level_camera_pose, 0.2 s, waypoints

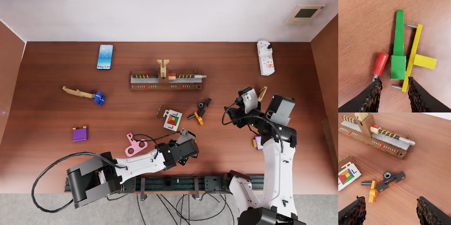R 247 692 256, -44 64 63, 86 8 51, 50. L 60 865 112, 30 92 27, 82 -9 -57, 27. Camera 903, 0 95 31, 100 0 0
R562673314456564563586508551050 L515716278530592527582491443027

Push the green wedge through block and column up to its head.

L516717278529591528582491443027
